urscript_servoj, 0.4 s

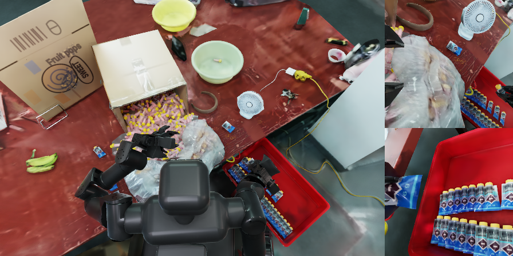R joints 34 -9 -13 -144 -123 -51 -67, 303 -369 42, 59 -1 -80, -48 79 -37, 20. L joints -24 42 -35 -142 -16 47 -70, 394 40 209, 31 -66 -68, -85 13 -52, 48. Camera -114 -24 1282, 47 -1 -88, -4 -100 -1
servoj([0.6012, -0.1504, -0.2215, -2.5175, -2.1473, -0.8880, -1.1742]) # right
rq_move(207) # right
servoj([-0.4259, 0.7372, -0.6075, -2.4741, -0.2839, 0.8118, -1.2133]) # left
rq_move(137) # left

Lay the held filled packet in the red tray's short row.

servoj([0.4586, -0.1343, -0.2784, -2.3215, -2.0835, -1.3558, -1.1947]) # right
rq_move(236) # right
servoj([-0.2220, 0.9027, -0.1986, -2.2284, 0.0388, 0.4161, -1.3275]) # left
rq_move(134) # left
